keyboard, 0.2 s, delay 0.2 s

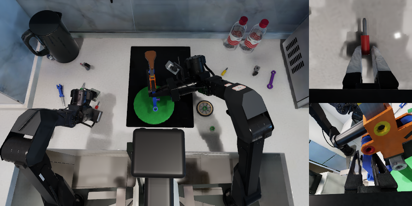R -6 715 279, -97 12 -23, -8 70 71, 13. L -285 897 272, 4 93 36, 93 10 -37, 12. Camera 929, -1 95 32, 100 1 0

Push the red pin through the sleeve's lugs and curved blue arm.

R> x13 L> d41 r26 w15 i12 e15 j6 x12
